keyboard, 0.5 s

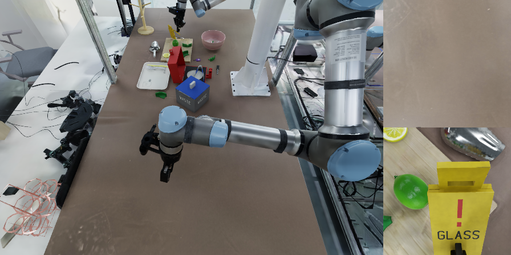R -121 909 1698, -20 97 -17, -67 -1 74, 8. L -88 730 323, -11 99 -5, 24 7 97, 87. Camera 1005, 0 81 58, 100 0 0

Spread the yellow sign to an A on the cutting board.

R> a8 f11 s10 k6 e2 j7 x8
